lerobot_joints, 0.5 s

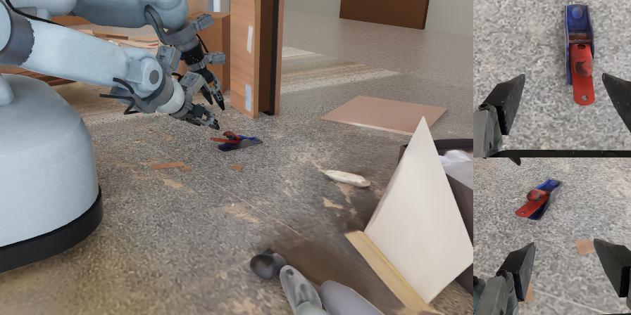R joints -92 73 9 103 5 -15 1, 345 -72 132, 72 33 -60, 42 -91 0, 56. L joints 48 -68 15 -92 -77 43 -57, 465 84 124, 42 -5 -91, -6 -100 3, 71. Camera -177 -990 507, 51 76 -40, 83 -55 0
{"right_j1.pos": -92.2, "right_j2.pos": 72.6, "right_j3.pos": 8.5, "right_j4.pos": 103.1, "right_j5.pos": 4.6, "right_j6.pos": -15.1, "right_j7.pos": 0.6, "right_grip.pos": 55, "left_j1.pos": 48.2, "left_j2.pos": -67.6, "left_j3.pos": 14.8, "left_j4.pos": -92.3, "left_j5.pos": -76.6, "left_j6.pos": 42.7, "left_j7.pos": -57.1, "left_grip.pos": 70}

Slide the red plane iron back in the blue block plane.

{"right_j1.pos": -85.0, "right_j2.pos": 73.7, "right_j3.pos": 3.3, "right_j4.pos": 95.6, "right_j5.pos": 3.2, "right_j6.pos": -14.2, "right_j7.pos": -1.0, "right_grip.pos": 55, "left_j1.pos": 28.3, "left_j2.pos": -77.7, "left_j3.pos": 25.9, "left_j4.pos": -64.8, "left_j5.pos": -91.1, "left_j6.pos": 42.8, "left_j7.pos": -57.9, "left_grip.pos": 69}
